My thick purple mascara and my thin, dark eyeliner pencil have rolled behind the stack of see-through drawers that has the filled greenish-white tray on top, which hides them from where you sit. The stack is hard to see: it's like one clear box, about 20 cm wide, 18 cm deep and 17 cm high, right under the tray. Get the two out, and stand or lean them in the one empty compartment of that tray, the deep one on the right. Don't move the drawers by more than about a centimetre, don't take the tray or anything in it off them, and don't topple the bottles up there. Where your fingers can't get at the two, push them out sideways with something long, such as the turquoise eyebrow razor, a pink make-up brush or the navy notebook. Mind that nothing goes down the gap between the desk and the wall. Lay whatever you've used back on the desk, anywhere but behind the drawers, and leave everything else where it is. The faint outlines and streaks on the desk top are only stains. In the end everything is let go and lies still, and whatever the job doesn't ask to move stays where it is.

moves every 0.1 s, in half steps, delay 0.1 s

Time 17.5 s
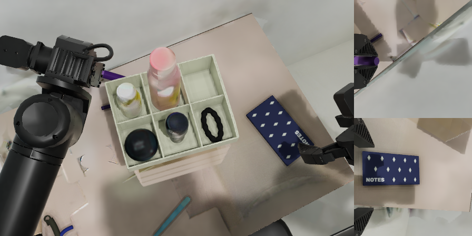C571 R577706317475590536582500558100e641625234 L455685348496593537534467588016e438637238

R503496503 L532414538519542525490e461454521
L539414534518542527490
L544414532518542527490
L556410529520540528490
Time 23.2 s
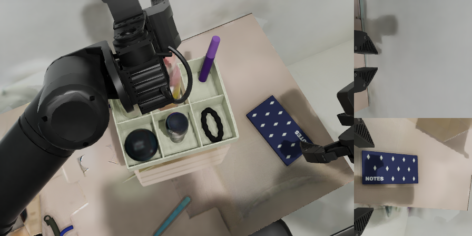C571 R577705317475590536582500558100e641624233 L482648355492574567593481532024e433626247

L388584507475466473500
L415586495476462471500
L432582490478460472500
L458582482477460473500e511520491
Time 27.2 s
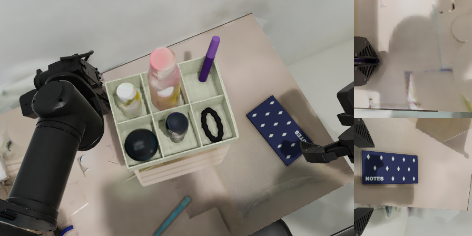C571 R577705317475590536582500558100e641624233 L458727339523597511469497595009e451634251

hold
hold
L492480504504508508492
L486458510508514515492
L484424518515524524492
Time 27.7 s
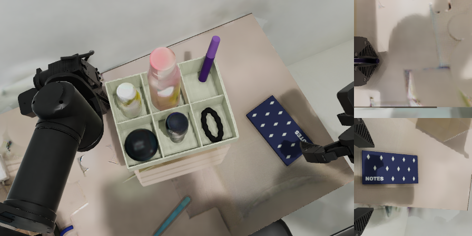C571 R577705317475590536582500558100e641624233 L455723340518598512474493596009e448634249

L484404522518532529492
L488398523519534532492
L492396525521534532492
L503400524520536530492
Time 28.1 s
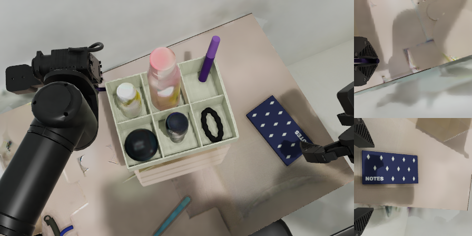C571 R577705317475590536582500558100e641624233 L451704344499597523499477597009e439633244

L511404525520538528492
L523408527519540525492
L529414527518540523492
L539416528518542523492
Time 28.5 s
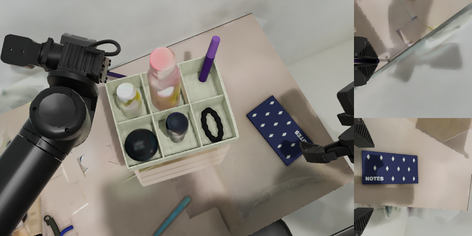C571 R577705317475590536582500558100e641624233 L454686349490593537530468590009e432628243

L544420527518542523492
L551420525520542523492
L551420523520542523492
L557418519520540523492
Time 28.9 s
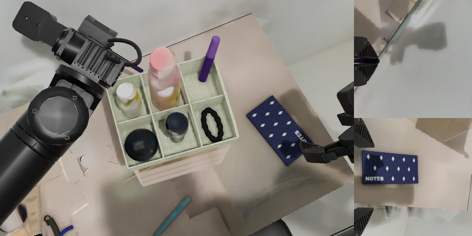C571 R577705317475590536582500558100e641624233 L464671354489585551560465572009e428623244

L559416518522538524492
L567414514523536525492
L570414513525536527492
L575414508527534528492
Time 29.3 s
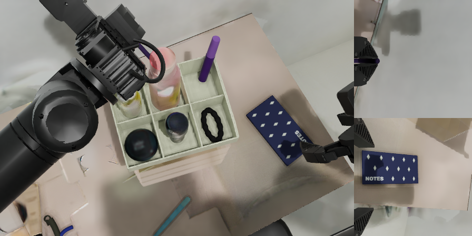C571 R577705317475590536582500558100e641624233 L476654357489573567582468548009e426617246

L577416504527532528492
L583426490526530530492
L585434480527528532492
L595454456527524534492
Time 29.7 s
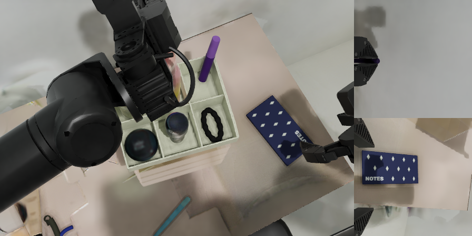C571 R577705317475590536582500558100e641624233 L491639357490556582595480525009e427614250

L595466441528522535492
L604486423526520536492
L602496414525516538492
L594514426518514529492e548548508
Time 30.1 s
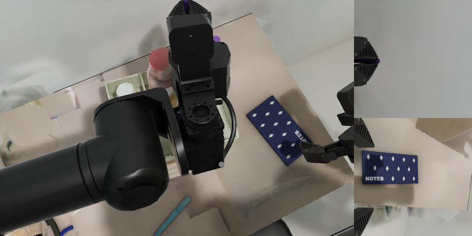C571 R577705317475590536582500558100e641624233 L510633343488534593599503512009e433616253

L578530444513512519492e546556496
L549532468506506508492
L535530482
L512516496
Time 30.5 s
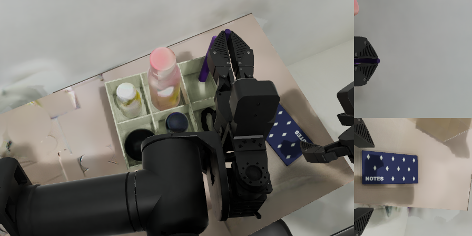C571 R577705317475590536582500558100e641624233 L522638336491528596599511506009e440623254

L505506497e507516492
Le503512492
hold
hold
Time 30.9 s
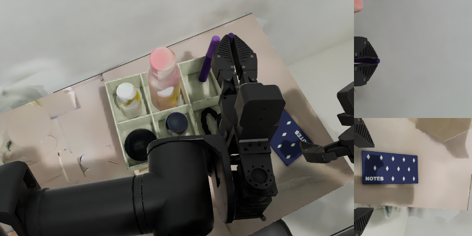C571 R577705317475590536582500558100e641624233 L522639336490528595599511507009e441625253

hold
L499516497
L499532496502502501492
L496562494
L493578496e508556452
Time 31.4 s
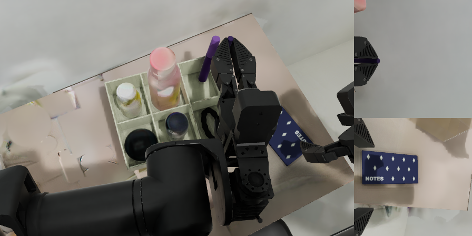C571 R577705317475590536582500558100e641624233 L522643335492526596599511506009e441628250

L497576497e515560450
L499566497
L500540500
L503528499
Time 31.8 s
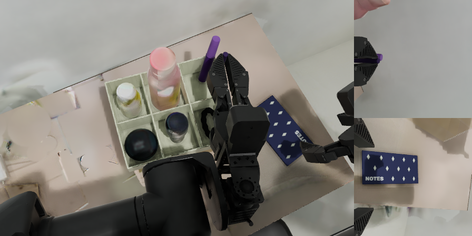C571 R577705317475590536582500558100e641624233 L521655335491527596599511506009e443636243

L503516499499500502538e512526477
L503510499499500502538e513528475
L498506499498498499532
L498502499499498497514
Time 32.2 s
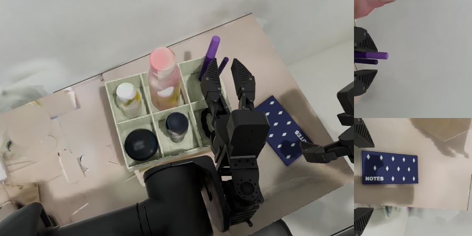C571 R577705317475590536582500558100e641624233 L522658335491527596599512506042e444639241

hold
hold
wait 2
L503494486
L503486472
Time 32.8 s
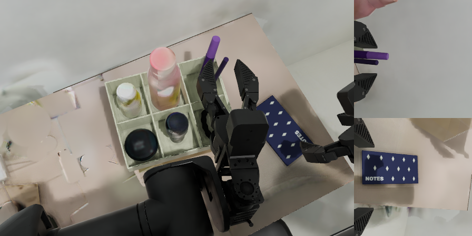C571 R577705317475590536582500558100e641624233 L522657334490527596599511507045e444640239

L505476453
L505472441e498524461
L504456436e501530454
L496446437
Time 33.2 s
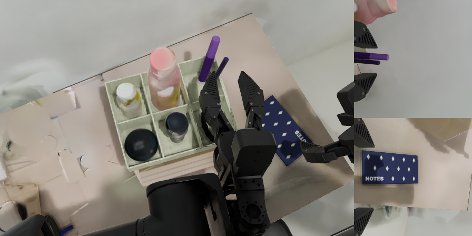C571 R577705317475590536582500558100e641624233 L522651323490528596599512506045e444642236

L496444450
L497454459e508520469
L499470472e515528461
L498482480
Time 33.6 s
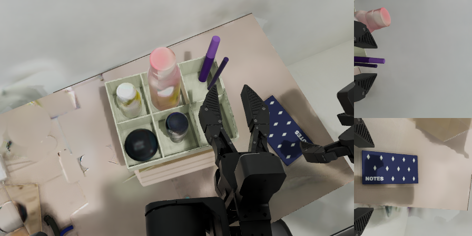C571 R577705317475590536582500558100e641624233 L521642315490528596599512507045e444645231

L499490491
L499496497e506508489
Le506508489
hold
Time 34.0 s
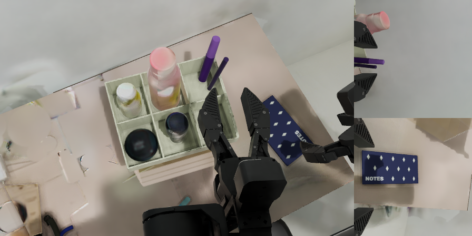C571 R577705317475590536582500558100e641624233 L521641314490528596599511507045e445647228

hold
hold
hold
hold
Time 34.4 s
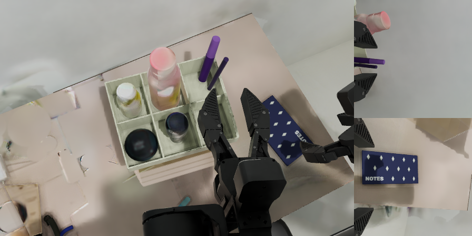C571 R577705317475590536582500558100e641624233 L521641314490528596599511507045e446648227

hold
hold
hold
hold
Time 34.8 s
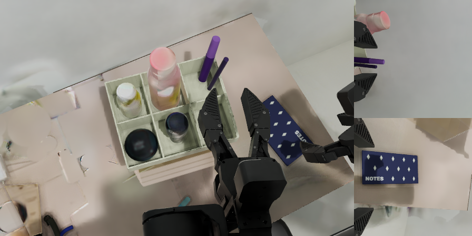C571 R577705317475590536582500558100e641624233 L521641314491528596599511506045e446648227

hold
hold
hold
hold
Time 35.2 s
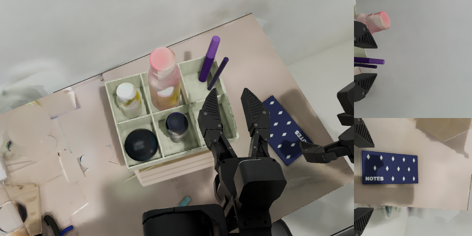C571 R577705317475590536582500558100e641624233 L521641314491528596599511507045e446648227

done
